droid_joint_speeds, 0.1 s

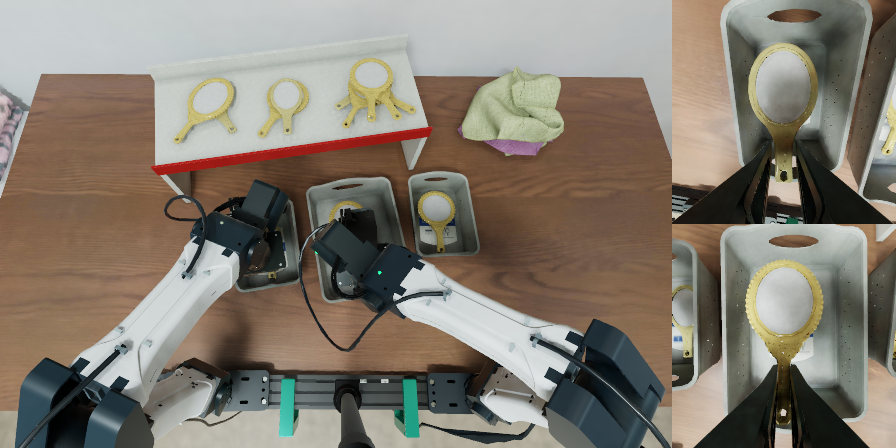R joints 52 90 57 -37 17 41, 248 -13 95, 43 6 -90, 14 -99 0, 15. L joints -23 81 52 -53 -6 -33, 242 173 91, 17 6 -98, 19 -98 -2, 26. Camera 65 34 792, 34 -1 -94, 1 -100 1

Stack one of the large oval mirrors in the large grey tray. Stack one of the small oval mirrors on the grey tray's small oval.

[-0.01, 0.00, 0.02, -0.03, -0.01, -0.01, 1.00, 0.00, 0.00, 0.00, 0.00, 0.00, 0.00, 1.00]
